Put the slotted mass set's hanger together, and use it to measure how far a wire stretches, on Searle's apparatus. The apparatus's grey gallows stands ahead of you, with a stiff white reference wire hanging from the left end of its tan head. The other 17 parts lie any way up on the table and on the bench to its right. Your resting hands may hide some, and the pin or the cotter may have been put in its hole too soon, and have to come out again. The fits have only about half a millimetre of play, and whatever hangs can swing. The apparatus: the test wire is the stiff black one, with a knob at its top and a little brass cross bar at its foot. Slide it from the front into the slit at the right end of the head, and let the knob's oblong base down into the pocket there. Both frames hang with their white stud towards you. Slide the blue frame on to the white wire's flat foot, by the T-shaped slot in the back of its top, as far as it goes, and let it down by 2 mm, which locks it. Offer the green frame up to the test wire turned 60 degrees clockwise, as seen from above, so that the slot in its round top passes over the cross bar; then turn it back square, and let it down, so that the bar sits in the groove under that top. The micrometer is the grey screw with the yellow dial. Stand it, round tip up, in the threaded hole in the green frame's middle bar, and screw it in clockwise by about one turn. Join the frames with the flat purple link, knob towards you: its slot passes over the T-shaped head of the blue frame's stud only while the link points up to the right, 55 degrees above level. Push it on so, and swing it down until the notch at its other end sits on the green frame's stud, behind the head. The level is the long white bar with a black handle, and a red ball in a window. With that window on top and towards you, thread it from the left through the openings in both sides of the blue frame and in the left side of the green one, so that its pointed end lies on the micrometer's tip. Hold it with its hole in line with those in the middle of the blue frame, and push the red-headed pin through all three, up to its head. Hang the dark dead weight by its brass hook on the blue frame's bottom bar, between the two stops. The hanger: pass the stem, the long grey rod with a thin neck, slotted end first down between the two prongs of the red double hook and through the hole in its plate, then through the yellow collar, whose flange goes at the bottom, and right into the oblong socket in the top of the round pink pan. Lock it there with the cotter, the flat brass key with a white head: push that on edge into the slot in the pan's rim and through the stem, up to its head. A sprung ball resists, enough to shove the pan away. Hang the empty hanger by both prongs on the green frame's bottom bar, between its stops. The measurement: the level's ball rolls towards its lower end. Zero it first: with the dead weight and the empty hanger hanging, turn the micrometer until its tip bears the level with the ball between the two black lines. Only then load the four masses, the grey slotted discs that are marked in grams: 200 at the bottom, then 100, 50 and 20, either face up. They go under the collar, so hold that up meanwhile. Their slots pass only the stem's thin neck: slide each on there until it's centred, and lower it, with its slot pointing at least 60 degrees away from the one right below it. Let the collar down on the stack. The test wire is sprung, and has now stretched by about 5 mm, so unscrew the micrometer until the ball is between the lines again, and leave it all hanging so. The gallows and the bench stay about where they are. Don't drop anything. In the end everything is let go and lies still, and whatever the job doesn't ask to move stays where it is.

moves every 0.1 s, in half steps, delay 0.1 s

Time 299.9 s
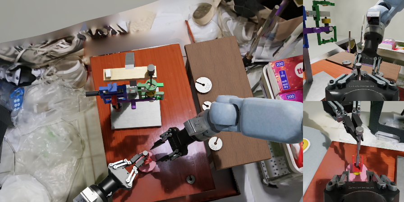C572 R504822307435571473462500593040e609702298 L501799306570524567569500427008e416743179

L500510500
L500514500
L502514498
L500514498
L502512498
